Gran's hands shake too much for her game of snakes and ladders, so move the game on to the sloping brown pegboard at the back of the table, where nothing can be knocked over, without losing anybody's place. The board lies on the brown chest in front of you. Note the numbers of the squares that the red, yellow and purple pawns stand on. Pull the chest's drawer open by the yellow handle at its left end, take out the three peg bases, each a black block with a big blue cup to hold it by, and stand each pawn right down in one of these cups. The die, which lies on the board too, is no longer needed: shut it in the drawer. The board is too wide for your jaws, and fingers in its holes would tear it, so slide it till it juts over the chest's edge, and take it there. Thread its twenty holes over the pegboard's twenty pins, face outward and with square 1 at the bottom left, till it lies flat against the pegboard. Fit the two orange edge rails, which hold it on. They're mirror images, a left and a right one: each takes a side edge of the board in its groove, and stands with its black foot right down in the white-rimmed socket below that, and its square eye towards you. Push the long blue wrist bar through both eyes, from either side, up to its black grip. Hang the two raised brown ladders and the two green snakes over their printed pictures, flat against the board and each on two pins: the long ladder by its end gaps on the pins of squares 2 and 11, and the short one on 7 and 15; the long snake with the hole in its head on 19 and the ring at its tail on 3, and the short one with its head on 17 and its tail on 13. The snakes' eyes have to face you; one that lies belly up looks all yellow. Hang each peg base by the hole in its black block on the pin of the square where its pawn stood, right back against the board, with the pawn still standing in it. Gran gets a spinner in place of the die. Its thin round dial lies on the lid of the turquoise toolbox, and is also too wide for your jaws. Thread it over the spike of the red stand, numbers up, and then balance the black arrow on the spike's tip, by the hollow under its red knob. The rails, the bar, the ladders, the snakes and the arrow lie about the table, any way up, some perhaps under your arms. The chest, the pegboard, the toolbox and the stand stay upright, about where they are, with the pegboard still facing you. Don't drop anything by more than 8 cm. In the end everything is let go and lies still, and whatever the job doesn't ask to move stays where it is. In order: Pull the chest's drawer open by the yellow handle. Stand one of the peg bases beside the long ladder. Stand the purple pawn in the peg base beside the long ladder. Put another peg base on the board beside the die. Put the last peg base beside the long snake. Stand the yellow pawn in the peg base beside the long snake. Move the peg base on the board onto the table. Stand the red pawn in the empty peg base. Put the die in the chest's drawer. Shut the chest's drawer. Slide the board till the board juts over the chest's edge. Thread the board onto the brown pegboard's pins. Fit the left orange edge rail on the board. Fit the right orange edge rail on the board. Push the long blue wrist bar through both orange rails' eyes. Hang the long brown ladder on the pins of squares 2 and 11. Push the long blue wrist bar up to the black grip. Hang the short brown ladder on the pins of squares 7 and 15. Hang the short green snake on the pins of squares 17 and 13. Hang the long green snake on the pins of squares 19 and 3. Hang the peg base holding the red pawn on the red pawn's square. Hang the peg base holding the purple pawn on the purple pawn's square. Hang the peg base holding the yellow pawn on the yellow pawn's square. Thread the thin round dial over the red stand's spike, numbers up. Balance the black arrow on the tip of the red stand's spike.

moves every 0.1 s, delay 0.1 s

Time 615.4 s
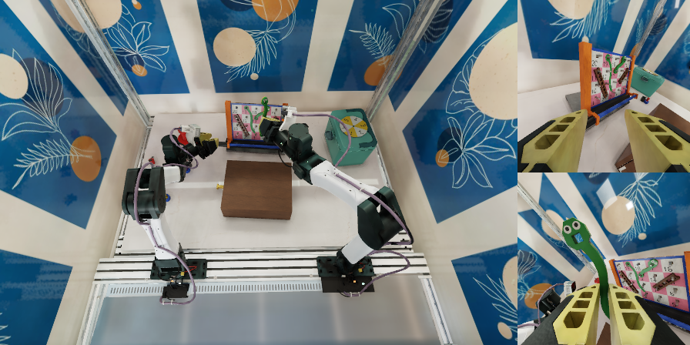C560 R502666405446506584572555542009 L453702414573511568567469433047

R499518533500526484491 L498504511502499503500
R498521531500526484491 L498504510501499503500
R497526528499526482491 L498504510
R496529525499525481491 L498504510
